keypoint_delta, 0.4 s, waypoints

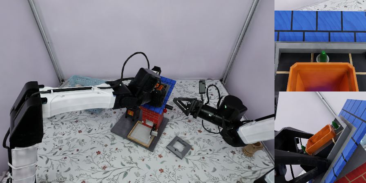R 168 452 482, -84 -7 53, 39 61 69, 93. L 70 450 532, 42 51 75, 87 1 -50, 80. Camera 678, 0 64 77, 100 1 0

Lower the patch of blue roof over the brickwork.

R500500500498497497502503503 L501526501498498502505500498
